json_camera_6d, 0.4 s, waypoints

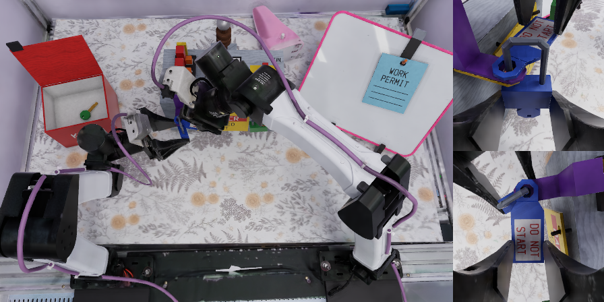R -57 -68 753, -62 13 77, 18 -93 31, 33. L -109 -47 803, 94 -32 9, 33 90 -28, 42. Camera 893, 0 -31 -95
{"right": {"position": [-0.057, -0.068, 0.753], "rotation": [-0.761, -0.331, -0.558, 0.179, -0.934, 0.309], "gripper": 0.033}, "left": {"position": [-0.109, -0.047, 0.803], "rotation": [-0.004, -0.293, -0.956, 0.330, 0.902, -0.278], "gripper": 0.042}}

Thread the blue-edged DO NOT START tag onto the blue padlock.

{"right": {"position": [-0.056, -0.068, 0.748], "rotation": [-0.756, -0.328, -0.567, 0.180, -0.936, 0.302], "gripper": 0.022}, "left": {"position": [-0.109, -0.045, 0.805], "rotation": [-0.006, -0.310, -0.951, 0.330, 0.897, -0.295], "gripper": 0.030}}
